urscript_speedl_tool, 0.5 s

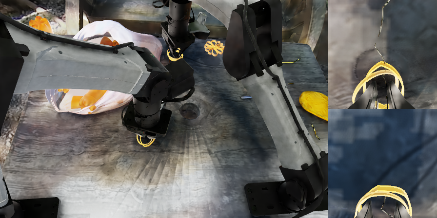R 56 541 535, 0 100 -1, 42 -1 -91, 23. L -23 550 255, -2 100 -1, 97 2 -26, 13. Camera 566, 3 86 51, 100 -4 0

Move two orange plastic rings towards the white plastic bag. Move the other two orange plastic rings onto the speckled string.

speedl(in_tool([-0.006, 0.000, 0.003, -0.02, 0.01, 0.08]), a=5) # right
rq_move(188) # right
speedl(in_tool([0.001, -0.002, 0.000, 0.00, 0.01, 0.00]), a=5) # left
rq_move(222) # left
